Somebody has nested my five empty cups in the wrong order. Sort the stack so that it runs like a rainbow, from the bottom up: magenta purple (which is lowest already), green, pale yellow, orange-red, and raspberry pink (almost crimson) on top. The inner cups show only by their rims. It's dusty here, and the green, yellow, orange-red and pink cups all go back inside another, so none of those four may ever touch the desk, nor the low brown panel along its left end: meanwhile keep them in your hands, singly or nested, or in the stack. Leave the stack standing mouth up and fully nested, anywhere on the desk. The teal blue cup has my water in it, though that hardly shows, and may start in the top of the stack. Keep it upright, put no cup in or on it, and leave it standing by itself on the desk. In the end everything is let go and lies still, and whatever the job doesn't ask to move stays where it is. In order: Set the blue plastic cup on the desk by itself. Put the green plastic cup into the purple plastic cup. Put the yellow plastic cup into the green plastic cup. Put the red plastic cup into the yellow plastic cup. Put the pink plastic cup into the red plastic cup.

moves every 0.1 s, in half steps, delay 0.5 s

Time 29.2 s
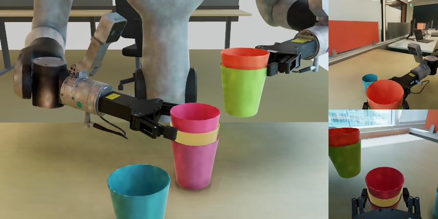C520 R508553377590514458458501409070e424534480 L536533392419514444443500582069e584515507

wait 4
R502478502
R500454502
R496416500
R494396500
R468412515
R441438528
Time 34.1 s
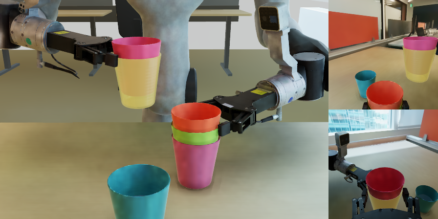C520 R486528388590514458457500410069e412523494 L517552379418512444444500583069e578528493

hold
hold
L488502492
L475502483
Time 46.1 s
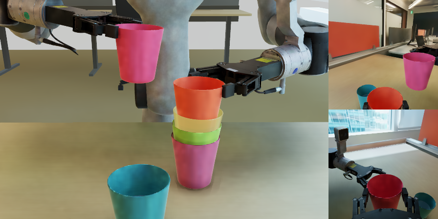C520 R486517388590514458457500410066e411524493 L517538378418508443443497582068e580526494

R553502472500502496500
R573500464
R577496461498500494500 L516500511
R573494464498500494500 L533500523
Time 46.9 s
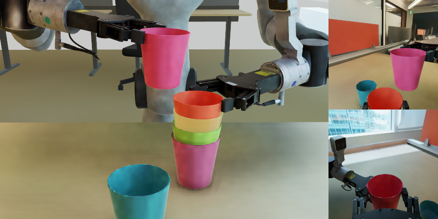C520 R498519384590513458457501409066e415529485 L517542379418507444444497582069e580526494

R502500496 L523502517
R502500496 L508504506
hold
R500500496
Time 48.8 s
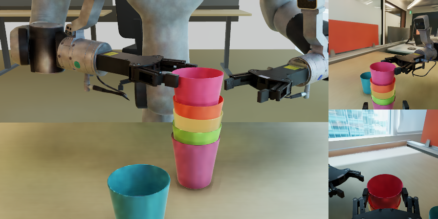C520 R508534377590507456456500410066e421533481 L533543390418508444444497583069e585518503

R502500504
hold
hold
R482500513
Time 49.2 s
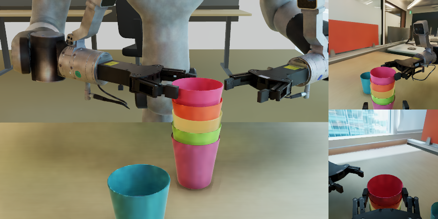C520 R508537378590508457456501410068e422533481 L533543390418508444444497583069e585518503

R463500519
R433504530
R415504539
R427508534
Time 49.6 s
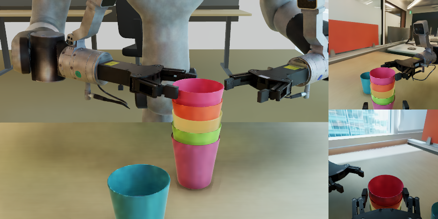C520 R508537378590508457457501410069e421533482 L533543390418508444444497583069e585518503

R447508526
R474504513
R490504504
hold
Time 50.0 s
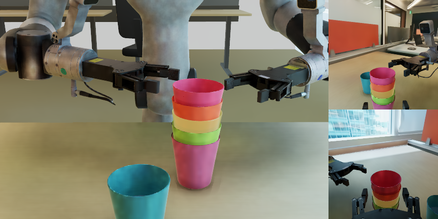C520 R499536383590507457457501410069e417529486 L533543390418508444444497583069e585518503

hold
hold
hold
hold
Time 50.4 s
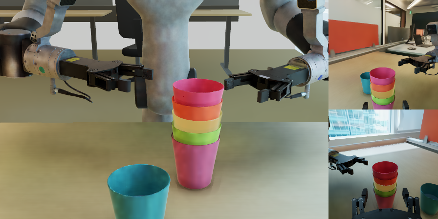C520 R490537387590508457457501410069e413525492 L533543390418508444444497583069e585518503

hold
hold
hold
hold
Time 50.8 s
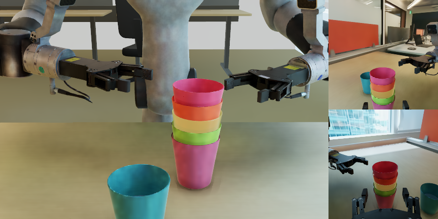C520 R490537387590508457457501410069e413525492 L533543390418508444444497583069e585518503

hold
hold
hold
hold
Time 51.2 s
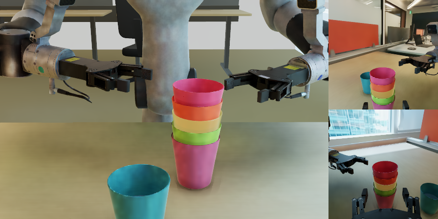C520 R490537387590508457457501410069e413525492 L533543390418508444444497583069e585518503

done
